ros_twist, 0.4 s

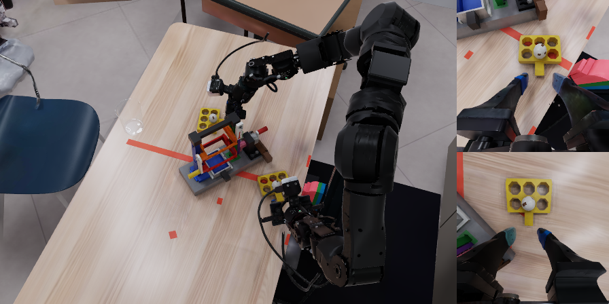R 351 -158 52, 35 9 -93, 21 -98 -1, 38. L 127 67 36, 42 -64 -64, -84 -54 0, 40. Camera 99 646 1151, 16 -52 -84, -95 -30 0

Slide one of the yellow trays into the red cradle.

right_twist: {linear: {x: 0.012, y: 0.011, z: -0.016}, angular: {x: 0.00, y: 0.01, z: 0.00}}
right_gripper: {position: 0.038}
left_twist: {linear: {x: 0.000, y: 0.000, z: -0.001}, angular: {x: 0.00, y: 0.00, z: 0.00}}
left_gripper: {position: 0.040}
